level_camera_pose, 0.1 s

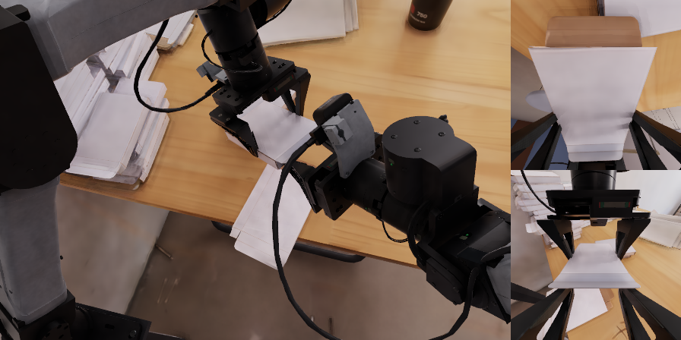R 28 430 249, -62 40 68, 75 3 67, 62. L -17 443 297, 27 90 -33, 74 3 67, 86. Camera 558, -9 88 46, 100 10 0
R507607312438540568575503567062 L496611324527590467574503567086

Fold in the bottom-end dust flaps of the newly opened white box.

R506608313438540568574502567060 L496611324527590467574502567083
